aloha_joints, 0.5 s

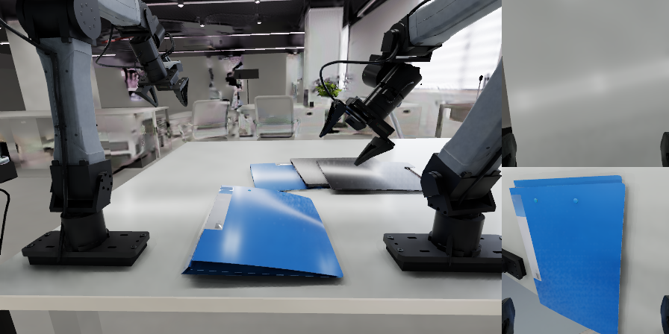R joints 12 66 50 -64 -38 17, 176 -168 159, 1 63 -78, -3 -78 -63, 97. L joints -1 95 94 -56 6 9, 420 286 248, 54 -11 -83, -20 -98 0, 97. Camera -414 -10 284, 96 6 -28, 6 -100 -2
[-0.022, 1.652, 1.636, -0.977, 0.101, 0.154, 0.99, 0.212, 1.154, 0.869, -1.109, -0.656, 0.304, 0.99]

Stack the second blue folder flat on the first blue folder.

[-0.022, 1.652, 1.636, -0.977, 0.101, 0.154, 1.00, 0.165, 1.176, 0.990, -1.234, -0.649, 0.270, 1.00]
